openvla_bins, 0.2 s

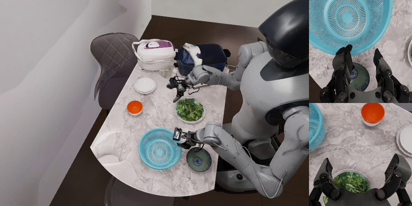R 103 -53 1231, -77 53 36, -29 -78 55, 121. L 160 228 1082, -50 33 80, 25 -83 50, 44. Camera 1158, 0 -58 -81

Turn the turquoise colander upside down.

128 128 128 128 128 128 255 115 114 141 112 126 139 94
